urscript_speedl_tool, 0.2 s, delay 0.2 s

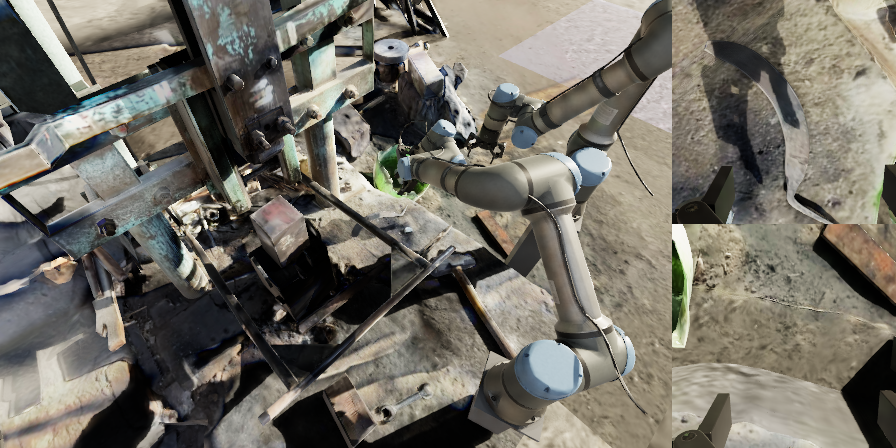R 580 1039 1142, 0 100 1, 88 0 -47, 87. L 243 1086 1037, -42 91 -1, -3 0 100, 88. Camera 1262, 0 79 62, 100 0 0

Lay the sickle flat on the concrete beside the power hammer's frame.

halt
